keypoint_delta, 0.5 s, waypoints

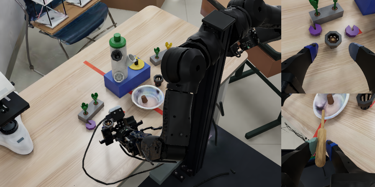R 182 1016 969, -71 65 -27, 11 48 87, 16. L -103 1058 795, -46 50 74, 85 1 52, 58. Camera 1126, 0 74 67, 100 0 0

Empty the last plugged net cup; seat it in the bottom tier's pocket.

R500500500502508514498492486 L485531528505499502497500498
